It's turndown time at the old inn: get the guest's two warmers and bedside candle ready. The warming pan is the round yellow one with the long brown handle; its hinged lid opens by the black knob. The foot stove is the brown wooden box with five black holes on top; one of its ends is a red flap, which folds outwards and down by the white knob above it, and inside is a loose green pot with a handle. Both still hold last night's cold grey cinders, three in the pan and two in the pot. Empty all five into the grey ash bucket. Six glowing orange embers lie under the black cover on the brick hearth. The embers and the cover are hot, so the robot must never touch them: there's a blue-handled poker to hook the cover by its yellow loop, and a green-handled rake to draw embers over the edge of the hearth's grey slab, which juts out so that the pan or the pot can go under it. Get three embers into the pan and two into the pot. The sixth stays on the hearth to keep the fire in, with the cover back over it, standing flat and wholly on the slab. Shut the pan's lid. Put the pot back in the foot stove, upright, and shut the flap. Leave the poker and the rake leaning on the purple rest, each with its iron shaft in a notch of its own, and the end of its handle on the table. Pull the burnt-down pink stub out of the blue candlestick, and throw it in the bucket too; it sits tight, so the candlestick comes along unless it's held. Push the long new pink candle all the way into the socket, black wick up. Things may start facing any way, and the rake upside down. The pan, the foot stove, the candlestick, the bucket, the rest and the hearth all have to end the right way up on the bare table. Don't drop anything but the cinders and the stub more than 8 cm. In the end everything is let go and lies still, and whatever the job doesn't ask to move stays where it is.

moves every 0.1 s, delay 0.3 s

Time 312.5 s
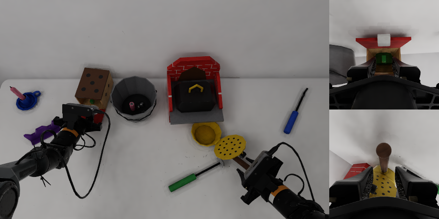C563 R557677295471568567439540432035 L434681342510554583401497514033

L501497504504501498500
L501495503503501499500
L501495502503500499500
L501495502503500499500
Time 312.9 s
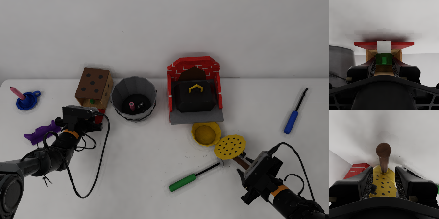C563 R557677295471568567439540432035 L434682343512551585401498515033

L501495502
L501497502
hold
hold
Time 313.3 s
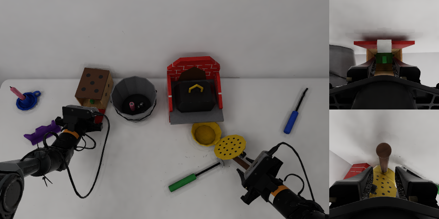C563 R557677295471568567439540432035 L435681343512549586401498515033

hold
hold
L500501503
L500502506
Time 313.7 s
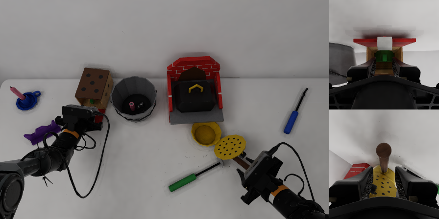C563 R557677295471568567439540432035 L435681344513548587401498515033

L502504516
L503504526
L503504528
L503504525
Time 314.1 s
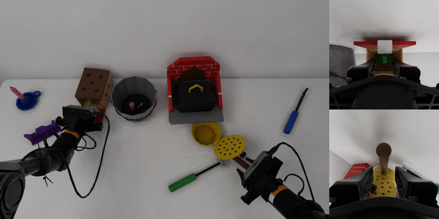C563 R557677295471568567439540432035 L435682345513549587401499515033

L503503518
L503502512
L503501507
L503500504
